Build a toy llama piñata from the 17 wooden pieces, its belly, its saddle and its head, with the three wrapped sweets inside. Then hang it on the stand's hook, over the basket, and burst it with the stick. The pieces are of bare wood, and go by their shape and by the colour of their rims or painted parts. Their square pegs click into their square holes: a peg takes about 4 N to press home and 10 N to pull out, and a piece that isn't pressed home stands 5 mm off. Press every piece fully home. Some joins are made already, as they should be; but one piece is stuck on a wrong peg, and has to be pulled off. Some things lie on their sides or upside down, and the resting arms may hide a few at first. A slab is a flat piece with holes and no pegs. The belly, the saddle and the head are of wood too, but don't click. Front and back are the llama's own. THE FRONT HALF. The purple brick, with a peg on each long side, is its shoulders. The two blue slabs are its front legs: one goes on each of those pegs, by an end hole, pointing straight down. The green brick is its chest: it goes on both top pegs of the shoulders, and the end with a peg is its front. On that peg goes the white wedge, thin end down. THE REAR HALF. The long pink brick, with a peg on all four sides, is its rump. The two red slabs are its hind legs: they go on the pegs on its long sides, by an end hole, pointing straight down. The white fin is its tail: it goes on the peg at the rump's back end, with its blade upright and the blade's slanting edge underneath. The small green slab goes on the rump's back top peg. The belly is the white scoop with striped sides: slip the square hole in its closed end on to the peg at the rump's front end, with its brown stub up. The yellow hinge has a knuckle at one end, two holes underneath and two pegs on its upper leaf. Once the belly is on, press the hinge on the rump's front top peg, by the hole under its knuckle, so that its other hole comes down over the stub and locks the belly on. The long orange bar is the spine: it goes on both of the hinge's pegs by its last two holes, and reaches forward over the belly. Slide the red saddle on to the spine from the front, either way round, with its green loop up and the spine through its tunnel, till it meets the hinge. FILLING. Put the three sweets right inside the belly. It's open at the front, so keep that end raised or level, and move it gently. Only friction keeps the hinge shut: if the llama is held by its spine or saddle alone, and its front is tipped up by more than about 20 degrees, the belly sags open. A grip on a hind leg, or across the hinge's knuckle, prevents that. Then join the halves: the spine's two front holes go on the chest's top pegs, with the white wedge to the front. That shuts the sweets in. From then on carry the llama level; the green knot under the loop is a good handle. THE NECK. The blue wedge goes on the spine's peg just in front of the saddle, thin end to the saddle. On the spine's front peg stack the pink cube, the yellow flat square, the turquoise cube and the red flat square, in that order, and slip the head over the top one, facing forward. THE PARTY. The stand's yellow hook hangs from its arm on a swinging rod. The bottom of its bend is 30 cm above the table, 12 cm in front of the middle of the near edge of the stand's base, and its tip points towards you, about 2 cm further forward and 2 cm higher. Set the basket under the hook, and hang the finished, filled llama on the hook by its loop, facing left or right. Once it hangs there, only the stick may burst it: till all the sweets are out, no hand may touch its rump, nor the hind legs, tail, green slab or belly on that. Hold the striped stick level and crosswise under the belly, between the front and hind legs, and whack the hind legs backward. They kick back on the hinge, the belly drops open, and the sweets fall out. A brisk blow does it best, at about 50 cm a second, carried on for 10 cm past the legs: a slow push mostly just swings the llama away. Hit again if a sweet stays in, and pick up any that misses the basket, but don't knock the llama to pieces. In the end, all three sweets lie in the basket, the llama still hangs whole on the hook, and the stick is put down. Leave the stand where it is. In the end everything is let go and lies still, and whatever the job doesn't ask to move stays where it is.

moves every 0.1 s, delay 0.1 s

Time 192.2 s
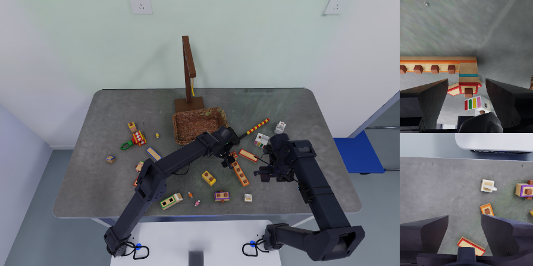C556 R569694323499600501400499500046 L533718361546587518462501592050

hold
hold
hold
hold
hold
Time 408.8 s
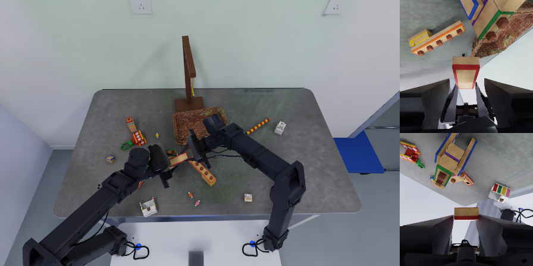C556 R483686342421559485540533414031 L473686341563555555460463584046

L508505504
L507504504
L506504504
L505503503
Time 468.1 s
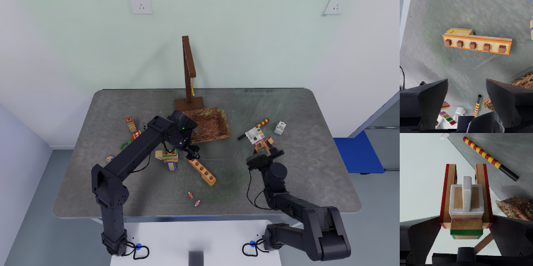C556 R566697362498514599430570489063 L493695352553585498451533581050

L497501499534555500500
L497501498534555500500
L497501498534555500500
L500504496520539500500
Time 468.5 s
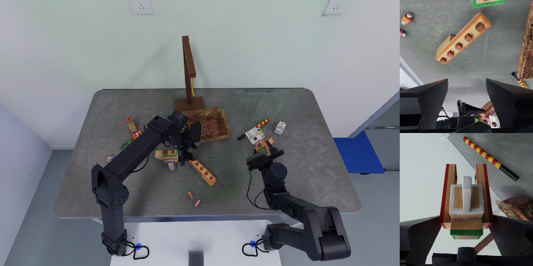C556 R566697362498514599430570489063 L495694353552585498517492598050

L503508494505523500500
L507516491494516501500
L509520487489516500500
L510523484486517499500
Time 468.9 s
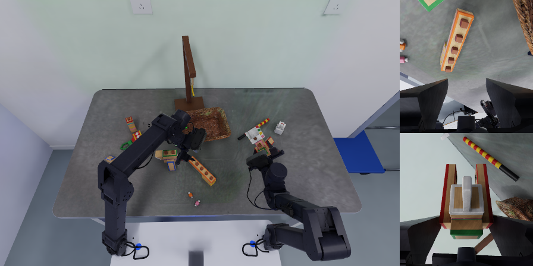C556 R566697362498514599430570489063 L498697353551585490547482587050

L511524483485517498500
L510527482485517497500
L509525482486515496500
L505516485489510497500
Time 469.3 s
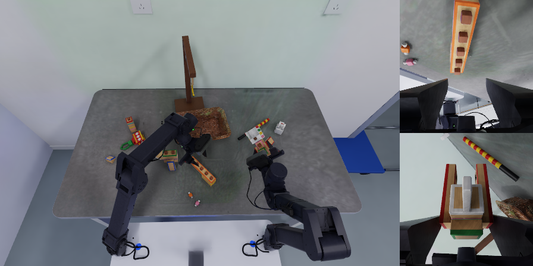C556 R566697362498514599429570489063 L503708349549581468563492577050

L504511486491507497500
L505510487492505498500
L505511488492504498500
L503509489493503499500
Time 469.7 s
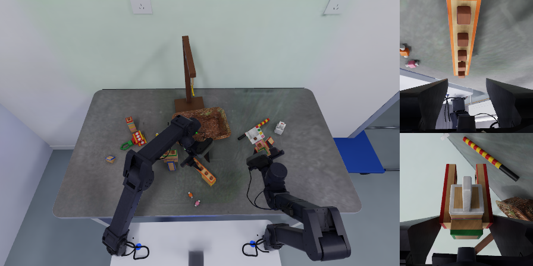C556 R566697362498514599429570489063 L506713347548577458570495571050

L502506490493502499500
L501506491494502499500
L501506491493502499500
L501506491494502499500
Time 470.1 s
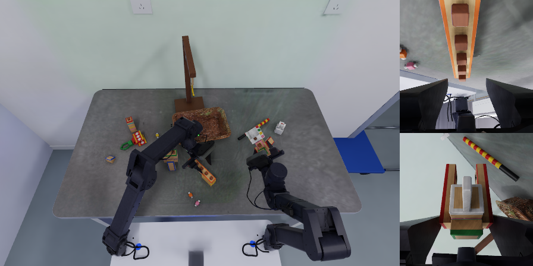C556 R566697362498514599429570489063 L508716345548575454572495569050

L501506490493502500500
L500503492494501500500
L498502493495500500500
L497499494495500500500
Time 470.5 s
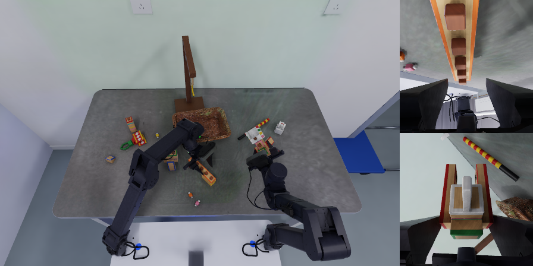C556 R566697362498514599429570489063 L509718344548573452574496567050

L497499495496500500500
L497498495496500500500
L497499495496499501500
L497499495496499501500
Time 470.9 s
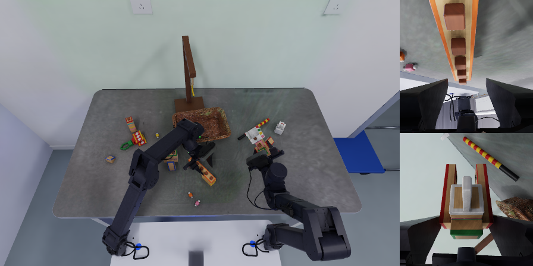C556 R566697362498514599429570489063 L509718344548573451574496567050

L497499495495499501500
L497499495496499501500
L497499495496499501500
L496500495496499501500
L497499495496499500500
L497498495496500500500
L497497496496500500500
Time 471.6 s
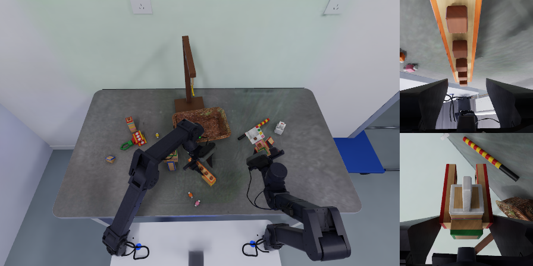C556 R566697362498514599429570489063 L509719344548573451574497567050

L497497495496499500500
L497499495495499501500
L497498495496499501500
L497498495496499501500
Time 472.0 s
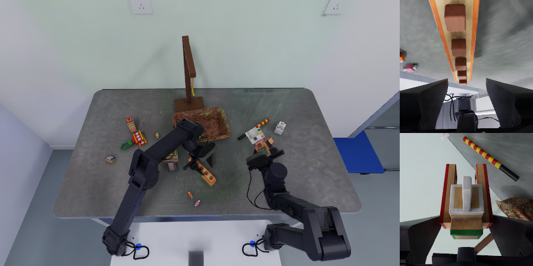C556 R566697362498514599429570489063 L509719344548573451574496567050

L496499495495499501500
L497498495496499501500
L497498495496499501500
L498501494495499501500
L499503492495500500500
L500505490495500500500
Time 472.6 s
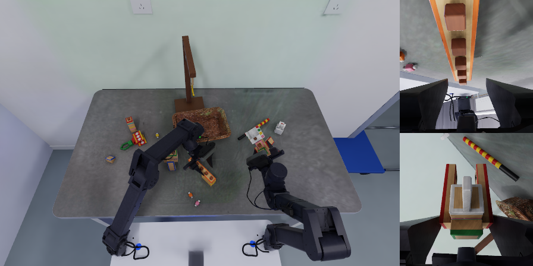C556 R566697362498514599429570489063 L509719344548573451574496567050

L501505490495500500500
L501504491495499500500
L500501493496499500500
L499499495496499500500
